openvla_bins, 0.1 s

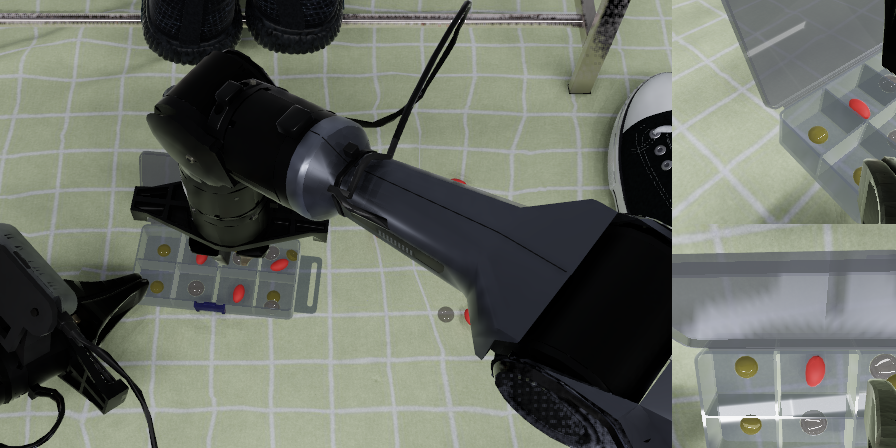R -80 18 738, -5 40 92, 99 12 1, 9. L -164 54 724, 63 -36 69, 70 65 -29, 0. Camera 714, 2 -42 -91

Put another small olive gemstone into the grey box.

128 128 128 128 128 128 63 128 128 128 128 128 128 0
